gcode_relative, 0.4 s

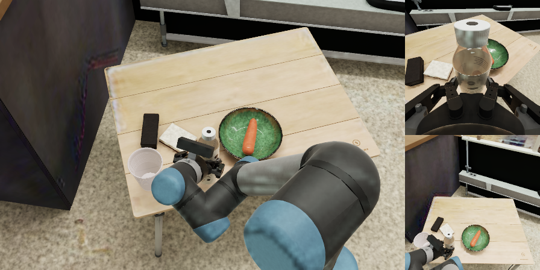R 401 150 127, 51 -51 -70, -67 -74 6, 59. Camera -150 356 1171, 51 -18 -84, -33 -94 0

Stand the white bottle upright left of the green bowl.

G91 G1 X2.0 Y1.9 Z-14.0 A-2.7 B-6.3 C-2.2 S20.2
